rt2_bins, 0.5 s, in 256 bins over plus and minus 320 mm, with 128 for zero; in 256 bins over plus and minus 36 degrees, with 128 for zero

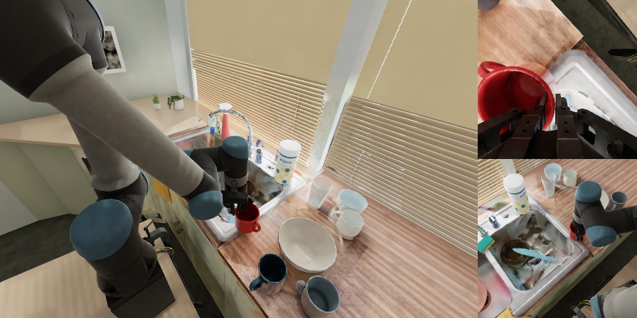R 363 -42 297, 2 -2 -100, -69 73 -3, 9. Camera 63 -386 874, 53 60 -59, 77 -64 4

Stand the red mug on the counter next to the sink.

0 128 127 127 129 129 122 255
